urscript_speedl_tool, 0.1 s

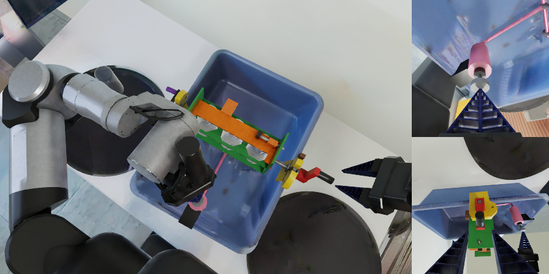R 310 665 89, -46 86 20, -51 -7 -86, 39. L -22 736 52, 13 97 -22, 86 0 51, 0. Camera 935, 0 96 27, 100 0 0

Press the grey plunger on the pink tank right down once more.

speedl(in_tool([0.000, 0.000, 0.000, 0.00, 0.00, 0.00]), a=5) # right
rq_move(157) # right
speedl(in_tool([0.006, 0.000, 0.020, 0.00, 0.00, 0.00]), a=5) # left
rq_move(255) # left
